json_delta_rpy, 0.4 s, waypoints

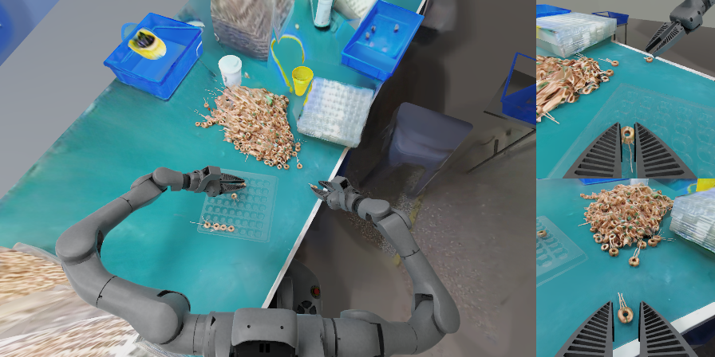R 537 -204 39, 57 48 -67, 64 -77 0, 36. L 533 115 47, 24 -78 -58, -96 -29 1, 18. Camera 51 5 1143, 42 0 -91, 3 -100 1

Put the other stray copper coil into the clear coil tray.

{"right": {"position": {"x": 1.5, "y": -0.5, "z": 0.5}, "rotation": {"roll": 0.0, "pitch": -0.2, "yaw": -0.1}}, "left": {"position": {"x": -5.7, "y": -0.9, "z": -12.0}, "rotation": {"roll": 0.2, "pitch": 0.0, "yaw": 0.1}, "grip": 0.05}}
